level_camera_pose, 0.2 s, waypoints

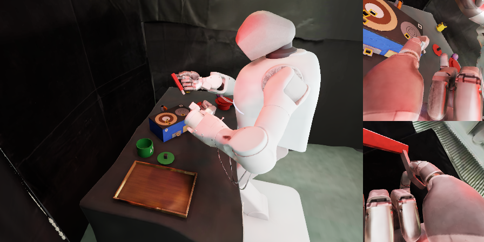R -18 408 981, -58 -54 -62, 77 -61 -19, 8, tips -39 -86 193, -39 -100 192, -24 -78 95, -3 -79 90, 15 -86 80. L 80 568 932, -42 0 91, 91 2 42, 34, tips -48 74 196, -47 117 196, -26 77 97, -6 78 92, 12 85 81. Camera 784, 0 58 82, 100 0 0
R496602495442446438577439481008t500500500i500500500m500500500r500500500l500500500 L520642483458500591591502542034t500500500i500500500m500500500r500500500l500500500

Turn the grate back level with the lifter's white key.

R495605498438445445572432488000 L520642483458501591591502542036
